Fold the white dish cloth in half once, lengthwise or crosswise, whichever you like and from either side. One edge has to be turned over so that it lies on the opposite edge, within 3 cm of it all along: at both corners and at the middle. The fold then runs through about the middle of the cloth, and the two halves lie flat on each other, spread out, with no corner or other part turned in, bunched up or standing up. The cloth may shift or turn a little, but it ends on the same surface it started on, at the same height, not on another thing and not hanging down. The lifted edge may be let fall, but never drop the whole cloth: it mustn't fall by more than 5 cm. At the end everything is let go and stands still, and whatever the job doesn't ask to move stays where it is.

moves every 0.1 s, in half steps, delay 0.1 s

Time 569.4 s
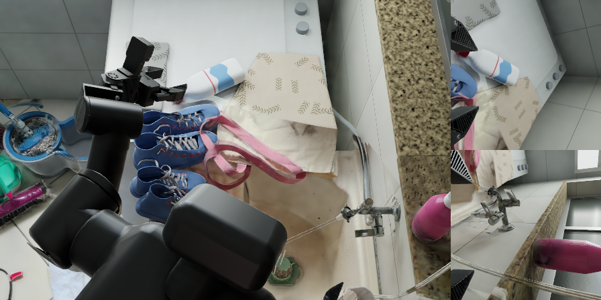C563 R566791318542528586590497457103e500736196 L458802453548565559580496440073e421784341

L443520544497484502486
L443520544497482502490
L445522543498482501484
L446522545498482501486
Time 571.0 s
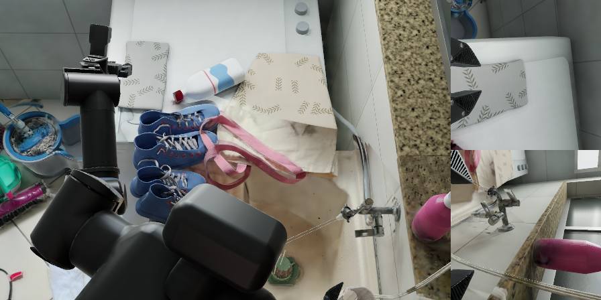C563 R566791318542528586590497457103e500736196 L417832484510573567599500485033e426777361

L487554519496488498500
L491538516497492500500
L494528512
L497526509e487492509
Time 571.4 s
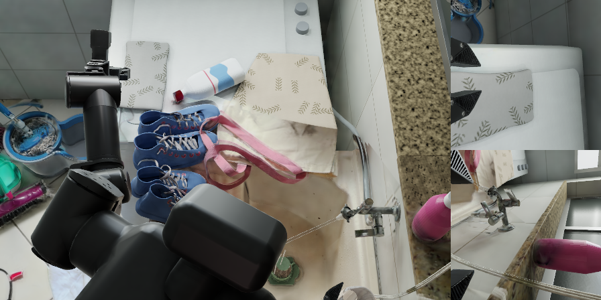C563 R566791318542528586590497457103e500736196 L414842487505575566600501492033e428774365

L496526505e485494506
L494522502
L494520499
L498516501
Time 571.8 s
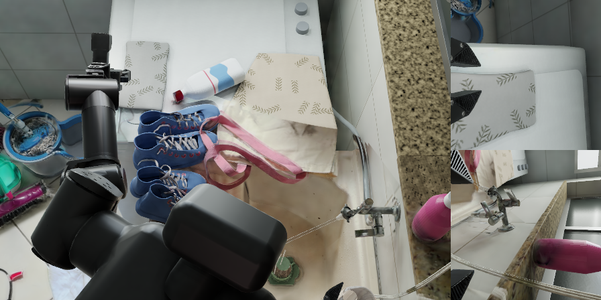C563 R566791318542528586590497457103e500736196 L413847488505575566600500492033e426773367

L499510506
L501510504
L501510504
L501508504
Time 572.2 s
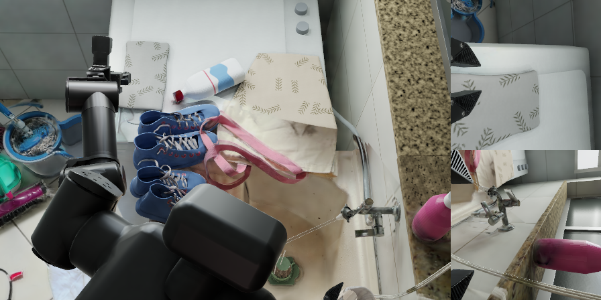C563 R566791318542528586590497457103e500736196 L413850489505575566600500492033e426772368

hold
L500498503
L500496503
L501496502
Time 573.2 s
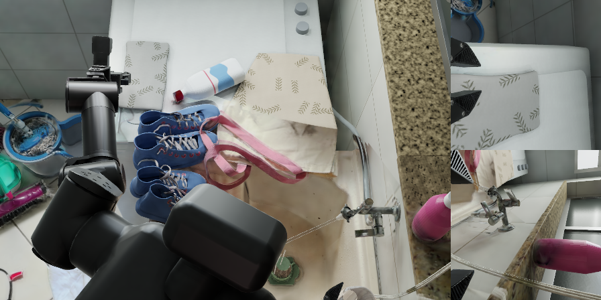C563 R566791318542528586590497457103e500736196 L413850489505574567600501492033e425772369

L501512494
L501512494499496498500
L498514494499494498500
L499512496
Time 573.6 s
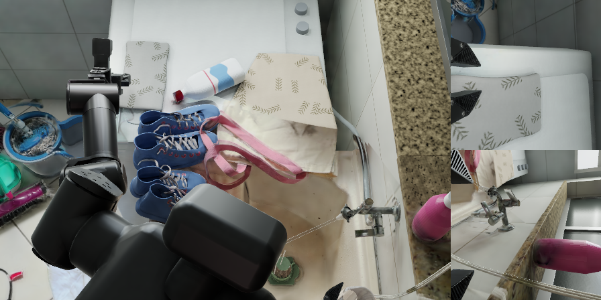C563 R566791318542528586590497457103e500736196 L412852488503575567600501495033e426772368

L501512494502498499500
L498512494500496500500
L498516490
L497516492499496498500
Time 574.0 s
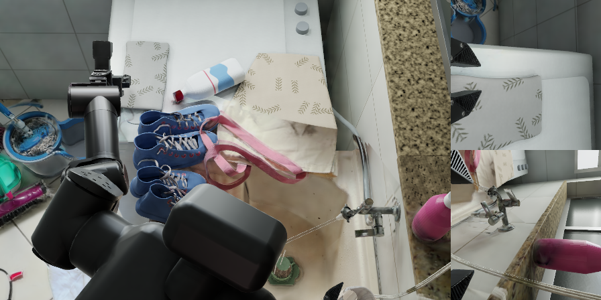C563 R566791318542528586590497457103e500736196 L412853488501574567600500497033e427772368

L498514494500494500500
L500512493
L504512495e492500499
L499514498e487498502
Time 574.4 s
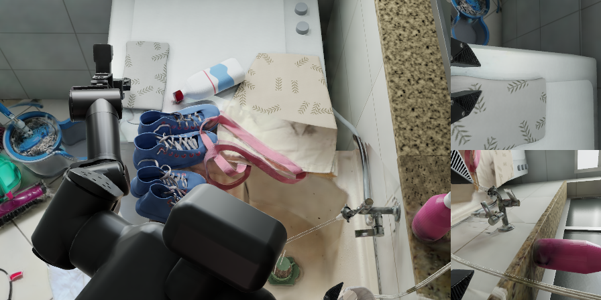C563 R566791318542528586590497457103e500736196 L412855487500574567600500500033e427772368

L491518494
L494518495
L498516497
L499512498
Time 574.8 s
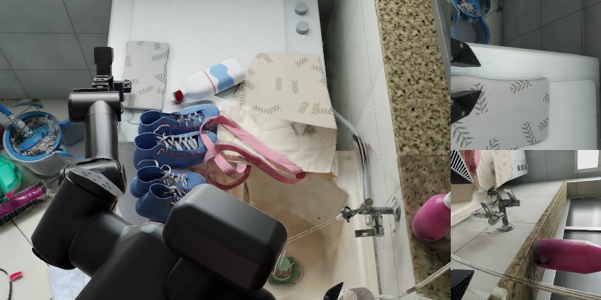C563 R566791318542528586590497457103e500736196 L412858487500574567600500500033e426772369

L499510498
L499512498
L499512498
L500500500
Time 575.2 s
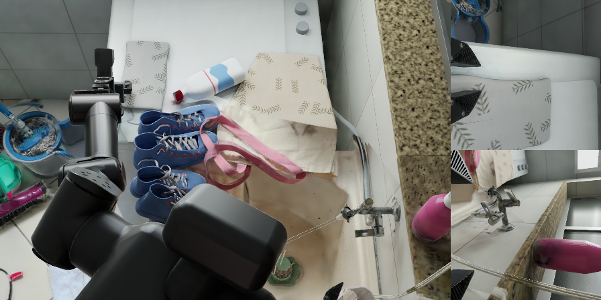C563 R566791318542528586590497457103e500736196 L412859487500574567600500500033e426771370

L500500500
hold
hold
L499502498501500502467
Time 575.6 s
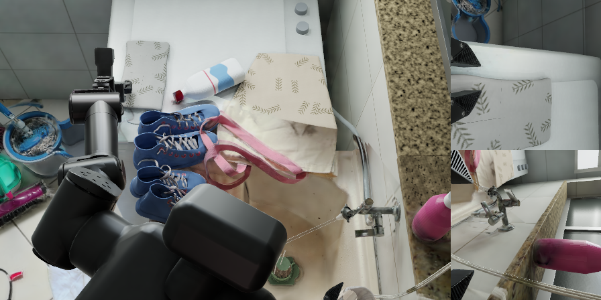C563 R566791318542528586590497457103e500736196 L412859487500574567600500500033e425770370

L499502498501500502467
L499504496500500500477
L499506496500500500491
L499504498500500500491
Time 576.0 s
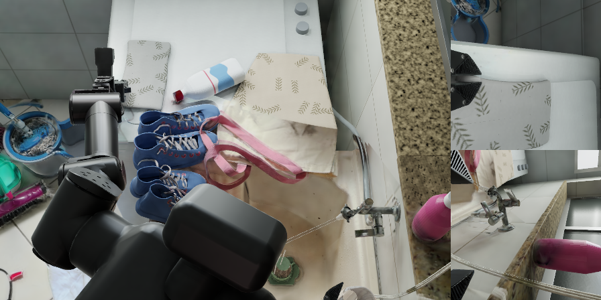C563 R566791318542528586590497457103e500736196 L412859488499574568600501500009e426771370

L500502497500500500491
hold
hold
hold
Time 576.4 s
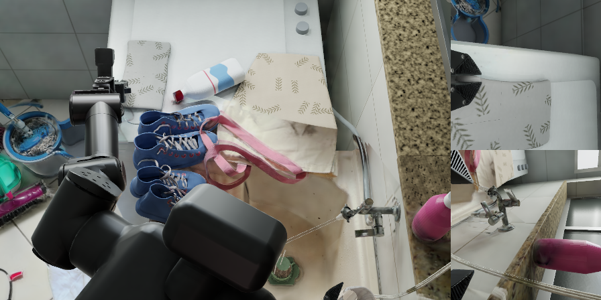C563 R566791318542528586590497457103e500736196 L412859488499574568600501500009e426771370

hold
L502478499500500503491
L504454499497500507491
L516434506500502514491
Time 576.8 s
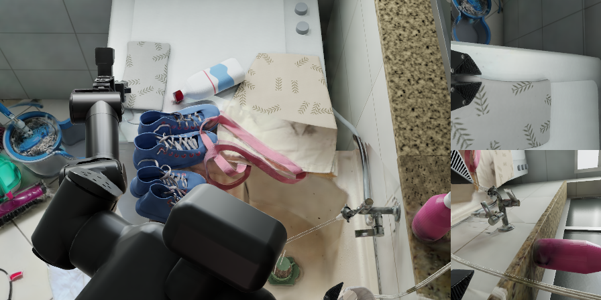C563 R566791318542528586590497457103e500736196 L412857487498575566600502501009e427772368

L526426509503506522491
L545434508504508527491
L553440507503506532491
L569454505503506532491
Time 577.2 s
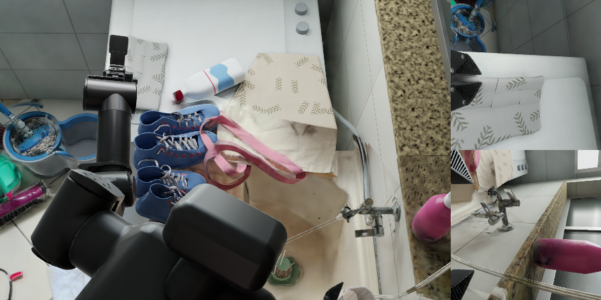C563 R566791318542528586590497457103e500736196 L416845487487574566598520498009e431775364

L579460508503508529491e530500498
L557474509503506515491e508498501
L551484511504506519491
L553490509505504531491
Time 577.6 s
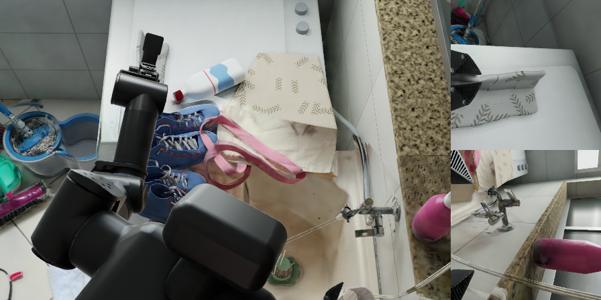C563 R566791318542528586590497457103e500736196 L427840486475570567593538495009e438775363

L581508507504508527491
L571514507504508519491
L548514506501504516491e516482523
L536512506501502512491e508480526
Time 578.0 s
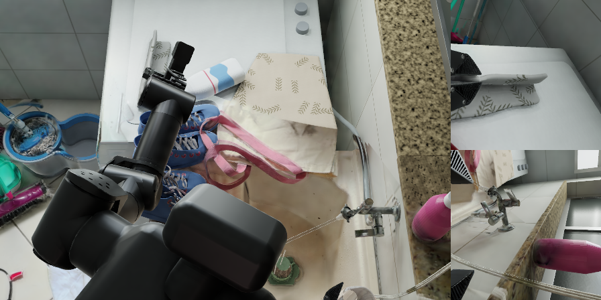C563 R566791318542528586590497457103e500736196 L439844486465563569584554493009e445773365

L519506513502502510491
L515506511502502506491
L516506509
L513502508502500503491
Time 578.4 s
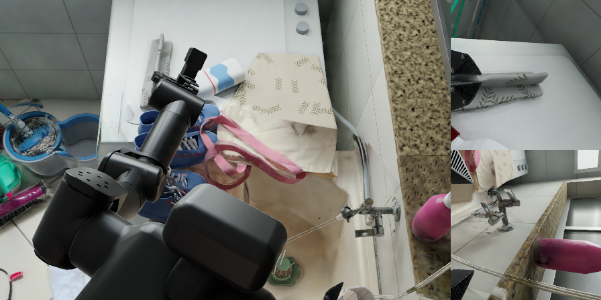C563 R566791318542528586590497457103e500736196 L442847486462561570580559492009e447770369

L512502506
L512502506
L509502509502500503491e498484518
L509502509e499480523
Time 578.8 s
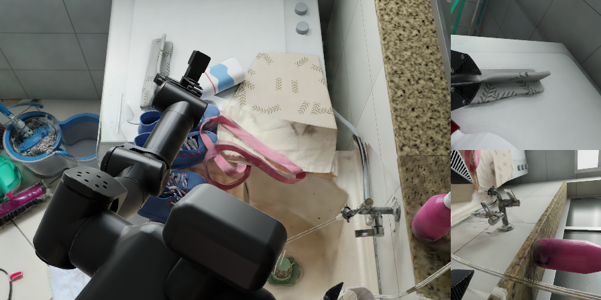C563 R566791318542528586590497457103e500736196 L444850486461560570580560493009e448768371

L498494511
L498488511
L501490509
L501490509
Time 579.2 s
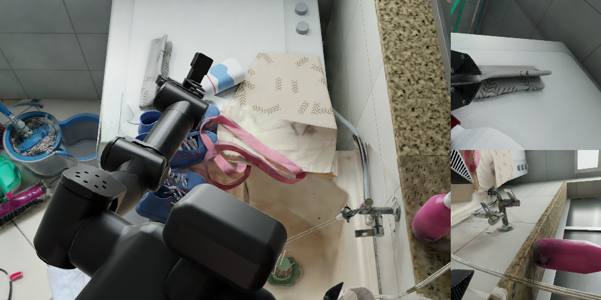C563 R566791318542528586590497457103e500736196 L444851486460559570579561493009e448766374

L501490509
L501490509
L502492506
L500496503
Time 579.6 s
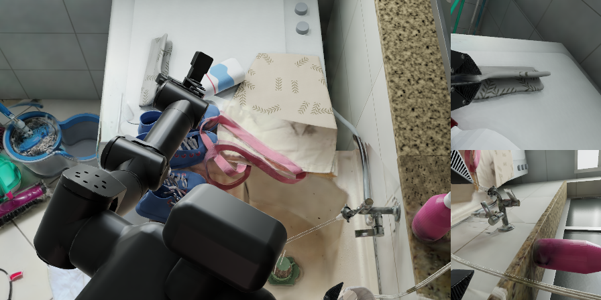C563 R566791318542528586590497457103e500736196 L444850487460559570579561493009e448765374

hold
hold
hold
hold
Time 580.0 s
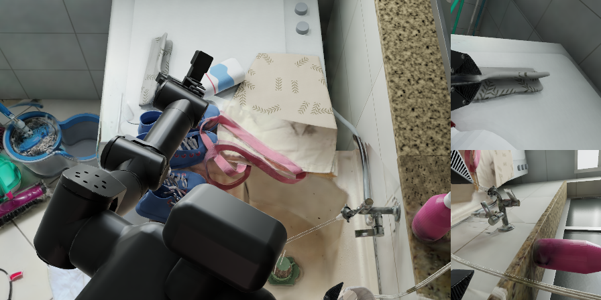C563 R566791318542528586590497457103e500736196 L445850487460559570579561493009e448765374

L500502500500500500518
L500502500500500500518
L500500500500500500515
L501498502500500500506
hold
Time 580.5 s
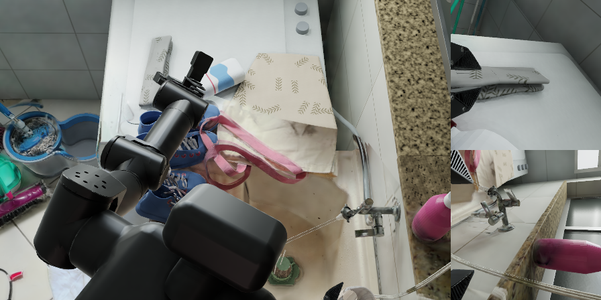C563 R566791318542528586590497457103e500736196 L444850487460559570579561493024e448765374

hold
hold
hold
L510486498500500500505
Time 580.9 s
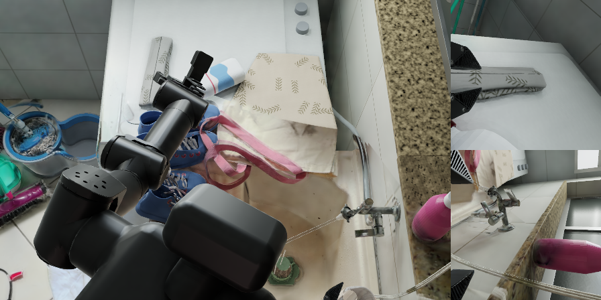C563 R566791318542528586590497457103e500736196 L444850487460559570579561493025e448766374

L523474494500500500505
L526454482502502489520
L520442466501502480518
L497428453501500470533
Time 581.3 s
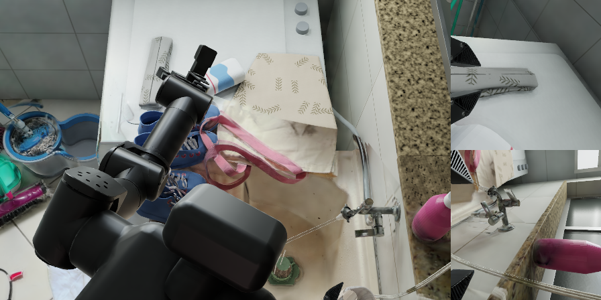C563 R566791318542528586590497457103e500736196 L449842486464561571582557493037e446770369

L484426445499500464525e424548436
L463434448502498464537e419536444
L449438455503498466527
L464472469499498481517
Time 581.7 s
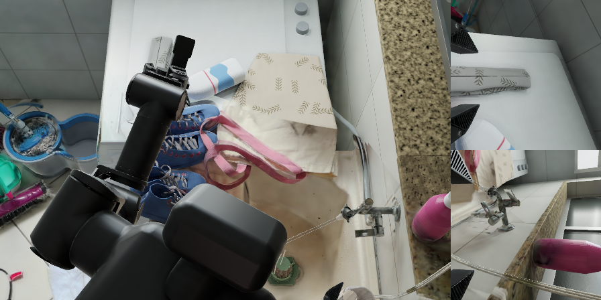C563 R566791318542528586590497457103e500736196 L447827477481568571594534492075e434779357

L479494488500498497506
L498506494
L499504496
L500504497
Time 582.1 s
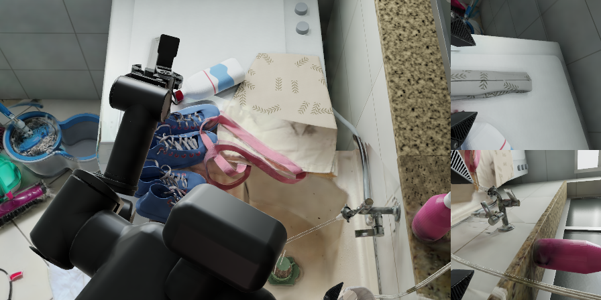C563 R566791318542528586590497457103e500736196 L444824474484569571595529493086e430780354

L500504497
L500504497
hold
hold
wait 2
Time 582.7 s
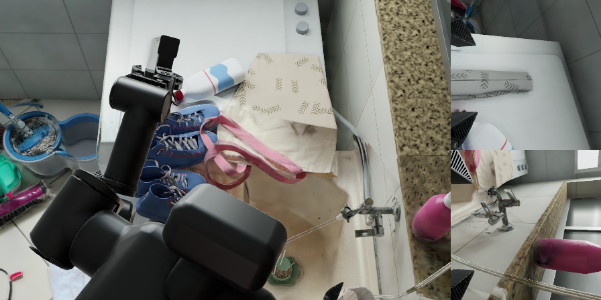C563 R566791318542528586590497457103e500736196 L444825474484569571595529493086e430781354

hold
hold
hold
hold
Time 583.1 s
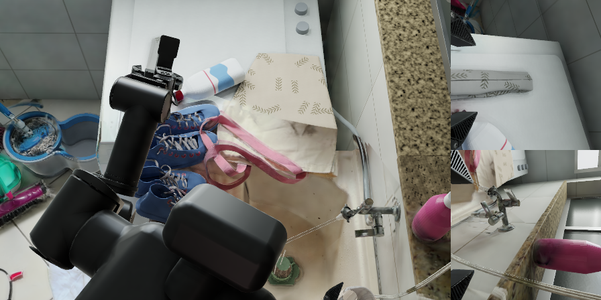C563 R566791318542528586590497457103e500736196 L444825474484569571595529493086e430781354

hold
hold
hold
hold
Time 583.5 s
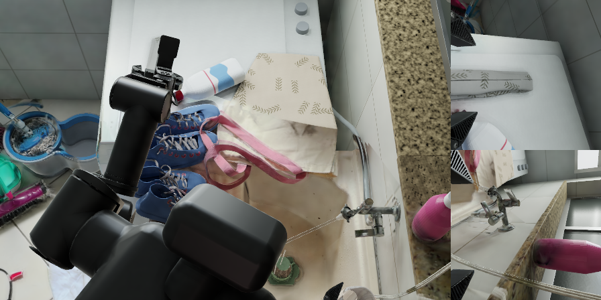C563 R566791318542528586590497457103e500736196 L444825474484569571595529493086e430781354

hold
hold
hold
hold
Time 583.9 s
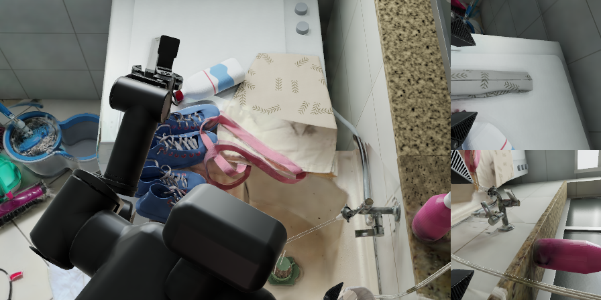C563 R566791318542528586590497457103e500736196 L444825474484569571595529493086e430781354

done
